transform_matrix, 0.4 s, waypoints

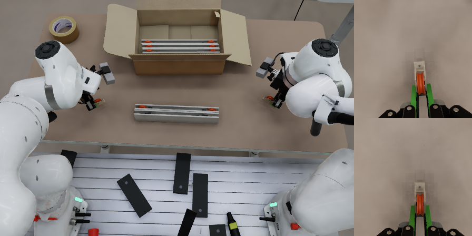R 357 -350 37, 6 10 -99, 85 -52 0, 13. L 322 314 42, 6 -9 -99, -85 -52 0, 14. Camera -196 -9 1026, 43 1 -90, 4 -100 0
right matrix: 0.519 0.853 0.060 0.357 0.847 -0.522 0.095 -0.350 0.112 0.001 -0.994 0.037; gripper: 0.013
left matrix: 0.521 -0.851 0.060 0.322 -0.846 -0.525 -0.093 0.314 0.111 -0.002 -0.994 0.042; gripper: 0.014

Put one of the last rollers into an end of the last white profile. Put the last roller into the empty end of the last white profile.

right matrix: 0.167 0.986 0.016 0.297 0.980 -0.168 0.107 -0.230 0.108 -0.002 -0.994 0.045; gripper: 0.000
left matrix: 0.150 -0.989 0.015 0.295 -0.982 -0.150 -0.111 0.233 0.112 0.002 -0.994 0.048; gripper: 0.000
